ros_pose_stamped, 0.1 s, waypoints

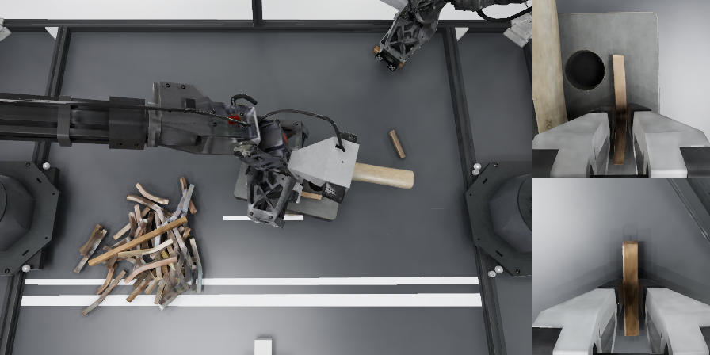R 349 -262 12, 10 14 -98, 80 -60 0, 10. L 28 -56 108, -9 -34 -94, -96 27 0, 8. Camera -131 -13 704, 29 1 -96, 0 -100 -1
right_pose: {position: {x: 0.3486, y: -0.2624, z: 0.0119}, orientation: {x: -0.891, y: -0.445, z: -0.077, w: 0.040}}
right_gripper: {position: 0.0099}
left_pose: {position: {x: 0.0277, y: -0.0557, z: 0.1080}, orientation: {x: 0.594, y: -0.784, z: 0.110, w: 0.141}}
left_gripper: {position: 0.0076}

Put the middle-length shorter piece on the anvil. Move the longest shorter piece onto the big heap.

right_pose: {position: {x: 0.3448, y: -0.2617, z: 0.0420}, orientation: {x: -0.891, y: -0.446, z: -0.077, w: 0.041}}
right_gripper: {position: 0.0000}
left_pose: {position: {x: 0.0257, y: -0.0497, z: 0.1348}, orientation: {x: 0.596, y: -0.784, z: 0.106, w: 0.140}}
left_gripper: {position: 0.0000}
